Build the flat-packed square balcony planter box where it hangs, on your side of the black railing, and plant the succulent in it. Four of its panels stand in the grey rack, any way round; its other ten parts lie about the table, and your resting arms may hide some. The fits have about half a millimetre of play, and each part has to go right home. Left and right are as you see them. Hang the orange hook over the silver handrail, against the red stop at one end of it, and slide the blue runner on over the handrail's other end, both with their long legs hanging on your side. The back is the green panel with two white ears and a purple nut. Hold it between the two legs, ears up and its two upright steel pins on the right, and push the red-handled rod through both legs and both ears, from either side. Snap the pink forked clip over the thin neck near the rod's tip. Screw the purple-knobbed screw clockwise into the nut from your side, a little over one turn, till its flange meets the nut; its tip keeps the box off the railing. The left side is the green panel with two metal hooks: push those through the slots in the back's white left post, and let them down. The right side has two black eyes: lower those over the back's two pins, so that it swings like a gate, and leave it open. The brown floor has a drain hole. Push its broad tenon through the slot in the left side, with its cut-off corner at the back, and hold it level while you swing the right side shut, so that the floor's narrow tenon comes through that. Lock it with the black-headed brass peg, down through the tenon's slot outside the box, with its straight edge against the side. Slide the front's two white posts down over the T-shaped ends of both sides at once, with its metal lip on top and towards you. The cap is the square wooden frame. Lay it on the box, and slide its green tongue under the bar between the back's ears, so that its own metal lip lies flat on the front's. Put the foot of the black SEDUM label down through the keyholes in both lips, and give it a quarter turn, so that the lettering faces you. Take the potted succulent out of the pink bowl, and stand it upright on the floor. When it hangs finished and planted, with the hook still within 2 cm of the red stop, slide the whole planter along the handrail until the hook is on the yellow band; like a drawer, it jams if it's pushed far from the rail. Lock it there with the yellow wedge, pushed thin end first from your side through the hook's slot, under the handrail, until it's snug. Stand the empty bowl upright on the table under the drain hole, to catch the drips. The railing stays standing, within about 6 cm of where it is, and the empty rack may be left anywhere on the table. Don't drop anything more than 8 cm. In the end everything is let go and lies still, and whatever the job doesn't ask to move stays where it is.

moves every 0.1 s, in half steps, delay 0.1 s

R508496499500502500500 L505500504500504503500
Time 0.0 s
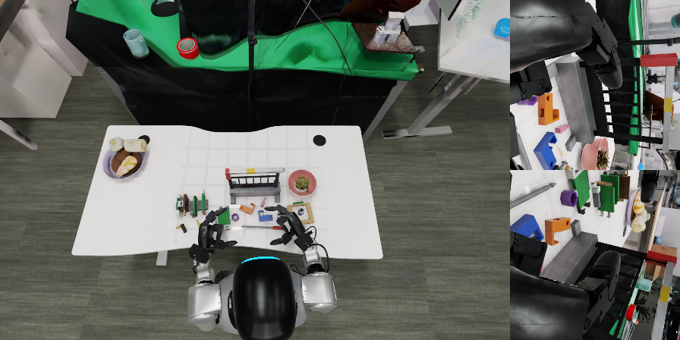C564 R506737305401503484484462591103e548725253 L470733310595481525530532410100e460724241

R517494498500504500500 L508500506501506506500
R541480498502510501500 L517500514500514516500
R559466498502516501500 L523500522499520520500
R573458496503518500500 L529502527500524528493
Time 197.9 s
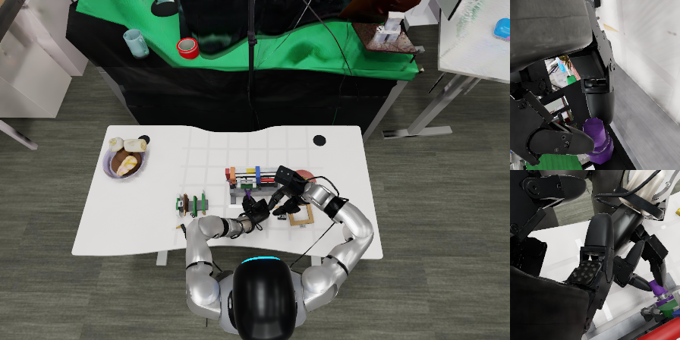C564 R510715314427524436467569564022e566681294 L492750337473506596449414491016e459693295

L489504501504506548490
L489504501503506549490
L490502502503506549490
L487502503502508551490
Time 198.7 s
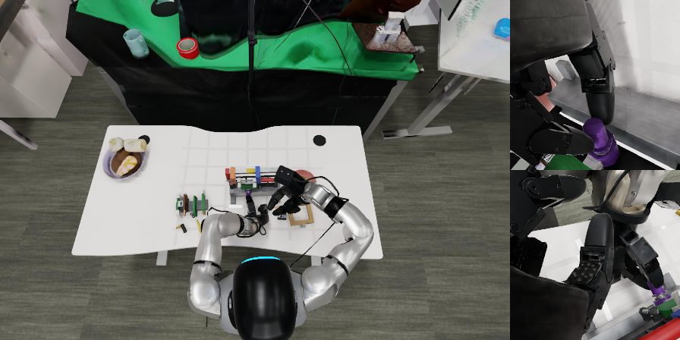C564 R510715314427524436467569564022e566681294 L491751337484492598498400492016e471688297

L486502504501502527490e500510497
L491500505501502514490
L493500505502502510490
L495500503
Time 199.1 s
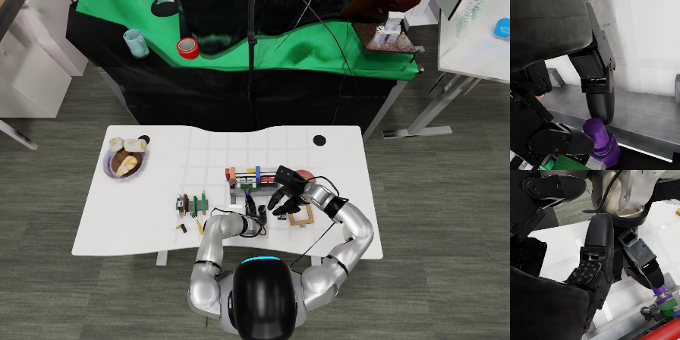C564 R510715314427524436467569564022e566681294 L490751337486491599510401493016e473689297

L493500502
L493500502
L495500503
L495500503
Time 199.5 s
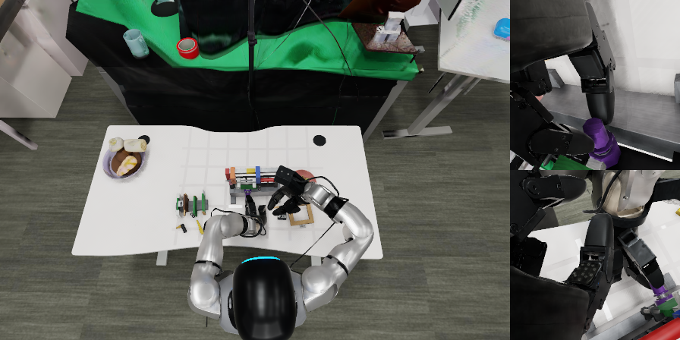C564 R510715314427524436467569564022e566681294 L490751337486491599511401493016e473689297

L496500502
hold
hold
L497500500500500500515
L497500500500500500515
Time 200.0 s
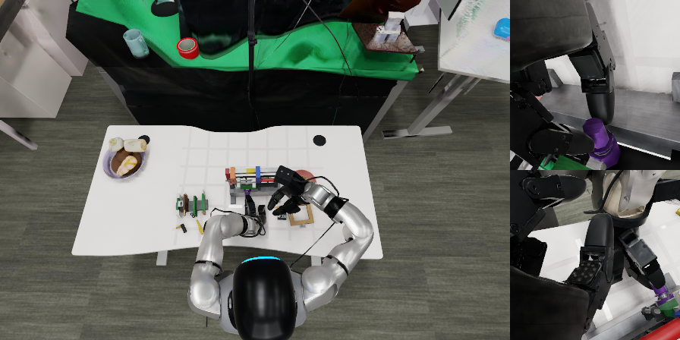C564 R510715314427524436467569564022e566681294 L489751337487490599512401492016e473690297

L497500500500500500512
L500500500500500500508
L500500500500500500506
L501500498500500500505
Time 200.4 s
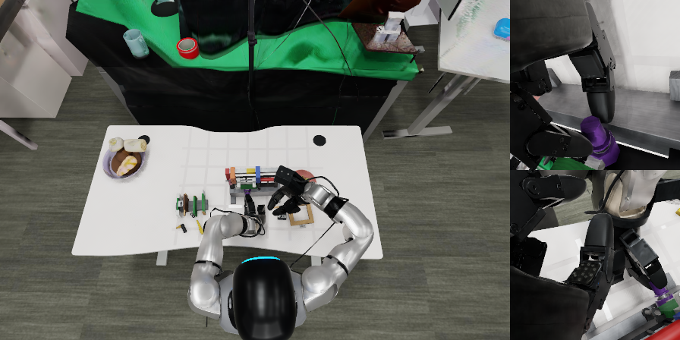C564 R510715314427524436467569564022e566681294 L489751337487490599512401492020e473690297

L501500498500500500505
L501500498498500499505
L501502498498500499505
L501502498498500499505
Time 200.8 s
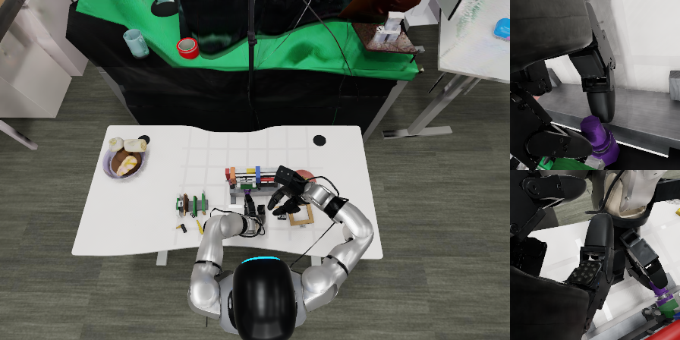C564 R510715314427524436467569564022e566681294 L489751337487490599512401492021e473689297

L502500501499500494505
L502498501499500489505
L503498500496498476500
L506498499496498468500
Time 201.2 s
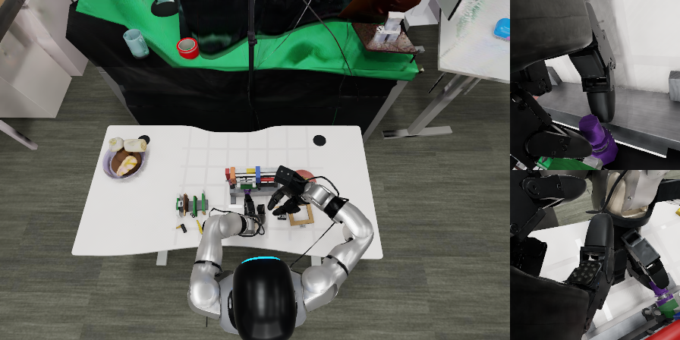C564 R510715314427524436467569564022e566681294 L489751337486491599509401492021e471689297

L508498499496496458500
L510500498497494453500
L510498498500492450500
L511496499500492450500
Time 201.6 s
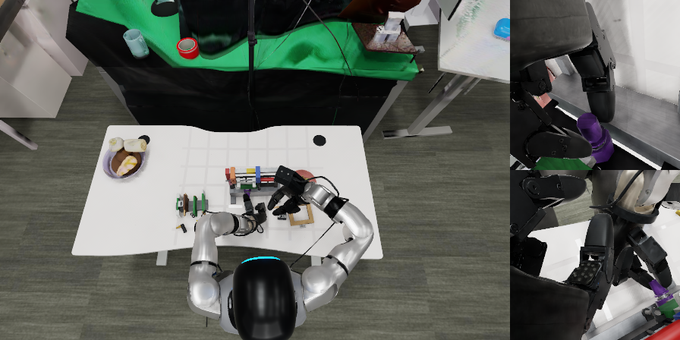C564 R510715314427524436467569564022e566681294 L489751337480497598487401494022e466689297

L510496501500492450500
L510494501498492449500
L511494499495494449500e480506496
L512492502495494449500e484506494
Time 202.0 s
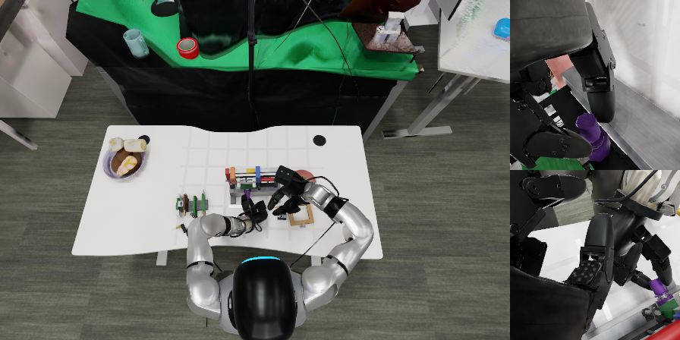C564 R510715314427524436467569564022e566681294 L489750337475504597460408493022e460691296

L508496499495492449500
L503496503494490451500
L502494504493490450500
L505490507494492448500
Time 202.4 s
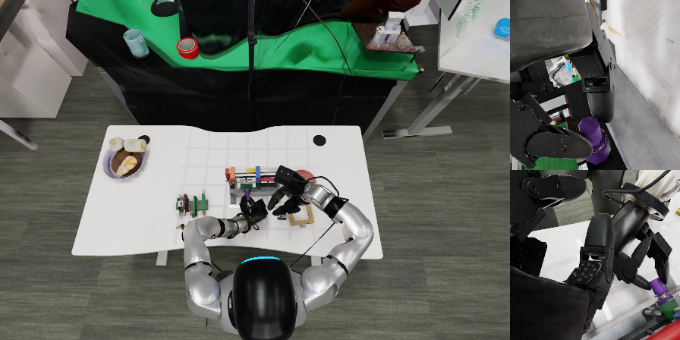C564 R510715314427524436467569564022e566681294 L490750336474515595437422495022e456694294

L506490505494492448500
L508488506493492450500
L508488506491494448500
L505488507491494448500
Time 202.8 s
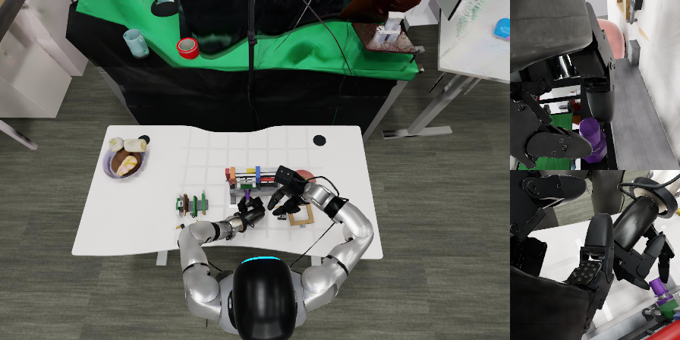C564 R510715314427524436467569564022e566681294 L491749336476527593418442496022e452698291

L504488508491494448500
L502486510491494448500
L501486508491494451500
L499486510492494454500
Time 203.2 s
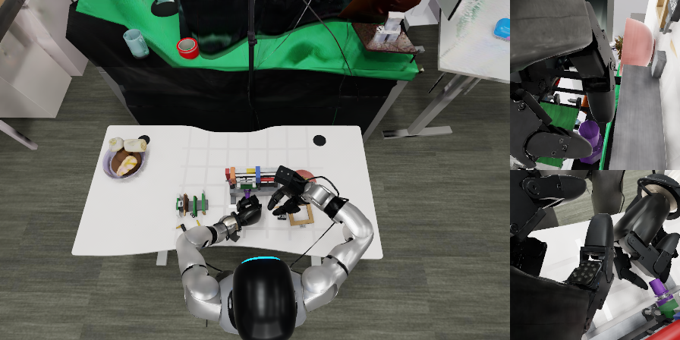C564 R510715314427524436467569564022e566681294 L491748336484540590406467498022e450702288

L499488510494496464500
L499490510496496473500
L499492507498496483483
L502494504499496492483
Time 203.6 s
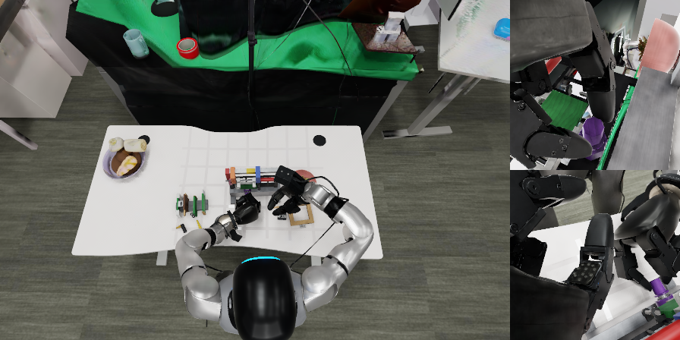C564 R510715314427524436467569564022e566681294 L490747337491545589401484498021e449704286

L503494503499498494488
L503496503499498494494
L504496501499498494494
L502496501500498497494
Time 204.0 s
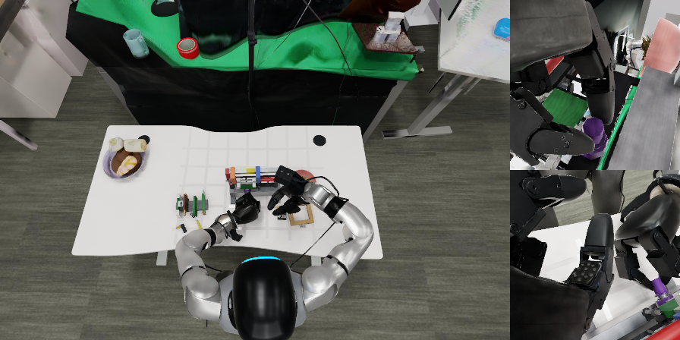C564 R510715314427524436467569564022e566681294 L490747337491546589401486497016e449704285

L502496501
hold
hold
hold
